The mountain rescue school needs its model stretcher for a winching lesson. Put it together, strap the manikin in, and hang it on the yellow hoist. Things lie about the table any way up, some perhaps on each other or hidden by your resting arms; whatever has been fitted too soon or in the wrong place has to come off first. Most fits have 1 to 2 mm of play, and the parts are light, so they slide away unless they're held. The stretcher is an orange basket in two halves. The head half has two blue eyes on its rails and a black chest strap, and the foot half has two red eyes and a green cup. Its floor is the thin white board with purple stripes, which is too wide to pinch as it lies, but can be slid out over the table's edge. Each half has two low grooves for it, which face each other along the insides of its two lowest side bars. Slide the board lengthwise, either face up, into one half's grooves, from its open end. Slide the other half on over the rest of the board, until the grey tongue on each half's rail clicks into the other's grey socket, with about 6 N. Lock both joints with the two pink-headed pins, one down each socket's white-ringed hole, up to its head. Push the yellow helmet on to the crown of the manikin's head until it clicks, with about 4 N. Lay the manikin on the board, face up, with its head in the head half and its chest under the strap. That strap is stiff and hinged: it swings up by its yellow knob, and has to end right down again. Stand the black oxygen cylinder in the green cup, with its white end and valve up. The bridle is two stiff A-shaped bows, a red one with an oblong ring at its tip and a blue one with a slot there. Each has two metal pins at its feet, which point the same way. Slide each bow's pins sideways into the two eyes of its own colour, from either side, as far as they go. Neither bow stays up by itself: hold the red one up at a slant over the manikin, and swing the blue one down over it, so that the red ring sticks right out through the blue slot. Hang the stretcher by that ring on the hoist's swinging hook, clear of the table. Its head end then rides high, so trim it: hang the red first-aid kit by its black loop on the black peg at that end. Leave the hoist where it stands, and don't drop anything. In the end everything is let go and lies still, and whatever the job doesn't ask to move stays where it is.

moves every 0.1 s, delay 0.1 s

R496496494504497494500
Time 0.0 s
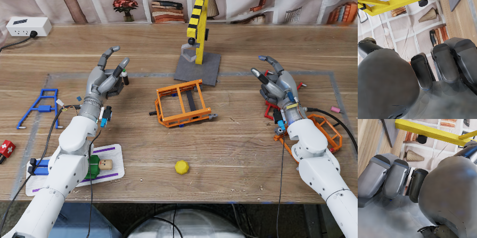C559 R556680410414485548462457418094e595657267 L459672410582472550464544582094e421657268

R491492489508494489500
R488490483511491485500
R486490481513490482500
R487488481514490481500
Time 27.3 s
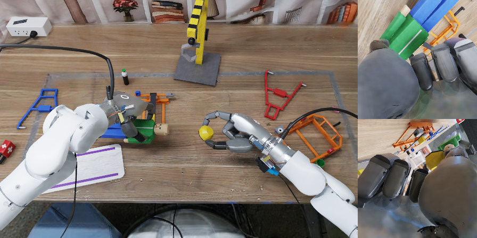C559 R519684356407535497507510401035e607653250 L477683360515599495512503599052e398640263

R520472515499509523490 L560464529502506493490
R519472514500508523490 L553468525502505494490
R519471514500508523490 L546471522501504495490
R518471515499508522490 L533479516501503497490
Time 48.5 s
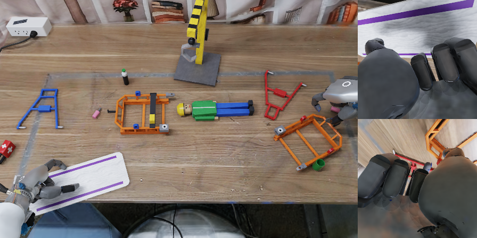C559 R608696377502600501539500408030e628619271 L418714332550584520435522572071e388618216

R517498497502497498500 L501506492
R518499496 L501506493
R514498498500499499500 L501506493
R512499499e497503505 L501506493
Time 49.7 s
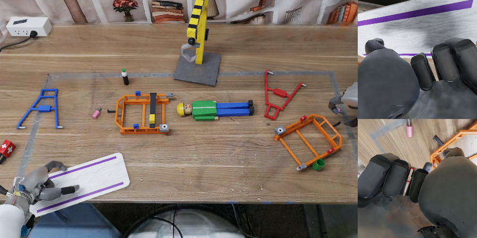C559 R620695375506600503544500410030e627618274 L418714331550584520435522572071e388618215

L501506493
L501506493
L501506493
L501506494
L501506493
R503512502500499500494 L501506493
R506521504500499500494 L500506493
R504517504 L501506494
R502512505 L501506494
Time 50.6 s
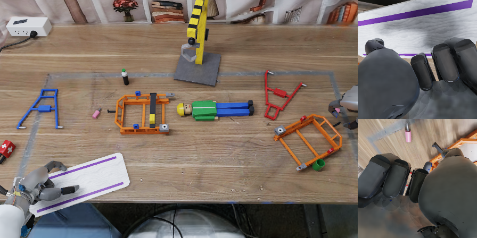C559 R622701375506600503545500411026e626620277 L418714331550584520435522572071e388618215

R503512504 L500506494
R501513502 L500506494
R501510502 L501506494
R501508502 L501506494
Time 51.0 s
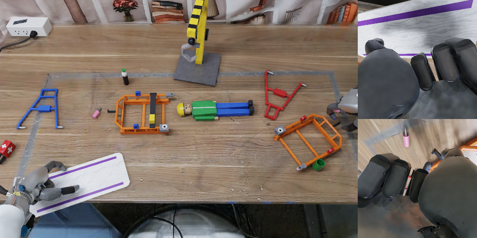C559 R623706376506600503545500411026e624621280 L418714331550584520435522572071e388618215

R501508502 L500506494
R500507502 L500506494
R500506502 L501506494
R499505501500500500488 L501506494
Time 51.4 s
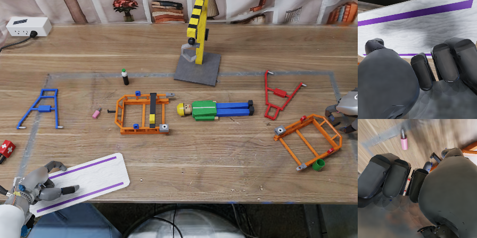C559 R623709376506600503545500411026e623622282 L418714331550584520435522572071e388618215

R498504501500500500488 L500506494
R499502501500500500484 L500506494
R500501501500500500489e502496499 L501506494
Re503496499 L501506494
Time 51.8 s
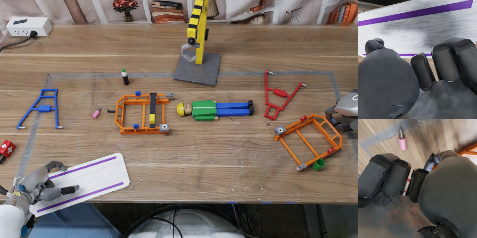C559 R622710376505600503545500411004e622622282 L418714331550584520435522572071e388618215

R502501499 L500506494
L500506494
L501506494
L501506494
